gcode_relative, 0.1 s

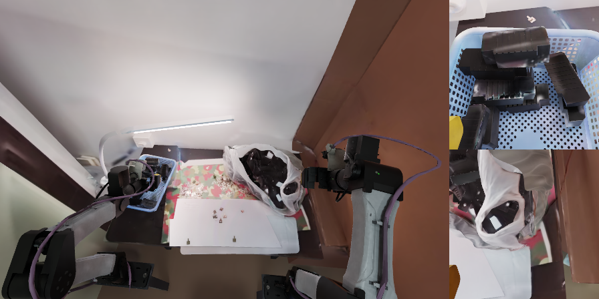R 277 -360 307, 47 -2 -88, -3 -100 0, 94. L 361 314 109, 83 -6 -56, -7 -100 0, 94. Camera -58 -58 851, 63 4 -78, 8 -100 2

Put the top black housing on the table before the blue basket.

T2 G91 G1 X9.0 Y1.4 Z1.0 A0.0 B-0.2 C0.0 S94.4
